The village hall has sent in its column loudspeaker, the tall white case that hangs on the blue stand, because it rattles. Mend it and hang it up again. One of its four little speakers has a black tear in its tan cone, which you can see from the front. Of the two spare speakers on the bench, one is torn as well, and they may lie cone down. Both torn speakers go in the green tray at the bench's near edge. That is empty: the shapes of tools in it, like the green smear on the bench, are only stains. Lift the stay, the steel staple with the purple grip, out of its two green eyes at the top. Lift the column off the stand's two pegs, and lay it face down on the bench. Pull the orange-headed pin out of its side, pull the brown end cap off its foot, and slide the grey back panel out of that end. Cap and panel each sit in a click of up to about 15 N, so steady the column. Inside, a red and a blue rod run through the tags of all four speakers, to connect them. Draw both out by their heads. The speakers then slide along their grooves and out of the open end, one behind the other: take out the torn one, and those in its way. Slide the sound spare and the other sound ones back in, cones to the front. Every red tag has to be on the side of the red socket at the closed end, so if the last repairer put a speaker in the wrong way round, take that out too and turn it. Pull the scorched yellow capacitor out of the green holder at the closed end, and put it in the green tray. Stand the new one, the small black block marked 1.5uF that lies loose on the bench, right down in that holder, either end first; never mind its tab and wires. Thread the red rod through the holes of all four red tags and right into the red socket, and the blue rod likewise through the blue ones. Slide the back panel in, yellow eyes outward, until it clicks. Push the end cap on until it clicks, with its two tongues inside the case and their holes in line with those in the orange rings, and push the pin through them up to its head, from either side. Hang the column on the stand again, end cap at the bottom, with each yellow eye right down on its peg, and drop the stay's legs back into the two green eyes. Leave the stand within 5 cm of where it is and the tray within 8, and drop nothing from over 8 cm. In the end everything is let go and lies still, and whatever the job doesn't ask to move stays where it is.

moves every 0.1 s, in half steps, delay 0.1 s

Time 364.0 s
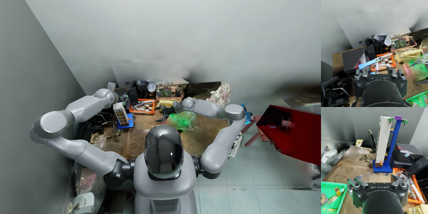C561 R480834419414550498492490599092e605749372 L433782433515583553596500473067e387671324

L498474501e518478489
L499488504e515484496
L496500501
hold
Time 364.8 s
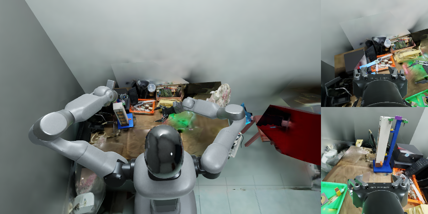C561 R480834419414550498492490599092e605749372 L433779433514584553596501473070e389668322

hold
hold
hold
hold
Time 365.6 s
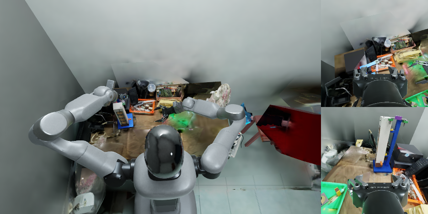C561 R480834419414550498492490599092e605749372 L433779433514583553596501473070e389668322

done
